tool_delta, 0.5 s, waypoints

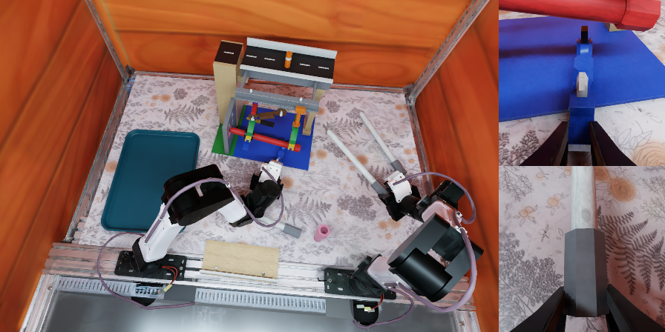R 444 884 370, -26 72 64, 83 -17 54, 28. L 96 914 467, 35 34 87, 93 0 -37, 18. Camera 940, 1 88 47, 100 -2 0

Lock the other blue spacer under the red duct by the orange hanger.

R492481493508492520472 L500500500500500500482
